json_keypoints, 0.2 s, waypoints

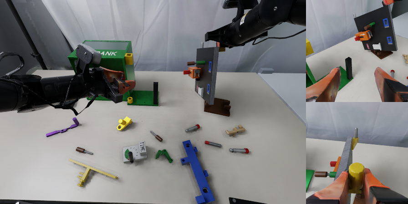R 448 -244 303, 79 0 -62, 3 -100 5, 20. L 330 71 239, 63 -72 -29, -75 -66 0, 50. Camera -14 -12 481, 72 0 -70, 0 -100 0
{"right": {"points": [354.1, -243.9, 377.2, 447.7, -224.4, 301.9, 449.0, -264.3, 303.8]}, "left": {"points": [254.4, 157.1, 274.0, 303.8, 47.8, 238.8, 356.4, 94.0, 238.8]}}

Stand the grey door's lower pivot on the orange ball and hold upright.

{"right": {"points": [359.6, -246.1, 390.4, 454.9, -237.2, 317.3, 455.3, -257.2, 318.1]}, "left": {"points": [254.4, 157.1, 274.0, 303.7, 47.7, 238.8, 356.4, 94.0, 238.8]}}
